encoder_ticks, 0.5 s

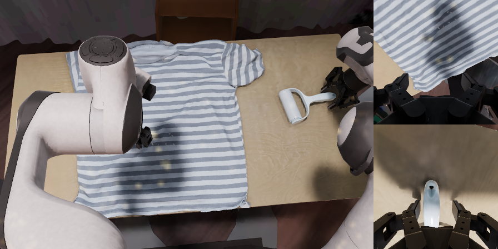R joints -22 40 -10 -100 24 124 -11, 539 -478 30, -8 30 -95, -98 -18 2, 52. L joints 11 -22 -18 -143 -2 116 -15, 390 173 275, -10 10 -99, -55 -83 -3, 85. Camera 152 43 1004, 33 -3 -94, -10 -100 0
1800,2503,1937,907,2318,3463,1921,52,2178,1793,1844,419,2025,3363,1872,85

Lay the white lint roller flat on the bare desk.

1793,2517,1941,926,2341,3450,1908,0,2178,1793,1844,419,2025,3363,1872,85
